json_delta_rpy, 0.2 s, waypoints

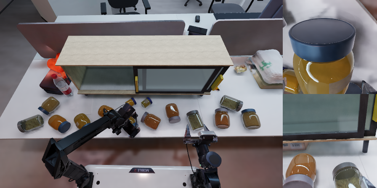R 248 -295 163, 100 5 -6, 4 -100 -6, 88. L 298 92 92, 30 -8 -95, -65 72 -26, 88. Camera 6 -15 891, 52 2 -85, 2 -100 -1

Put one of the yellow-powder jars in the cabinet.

{"left": {"position": {"x": 11.1, "y": -5.7, "z": -30.0}, "rotation": {"roll": -0.4, "pitch": -0.1, "yaw": -0.2}, "grip": 1.00}}
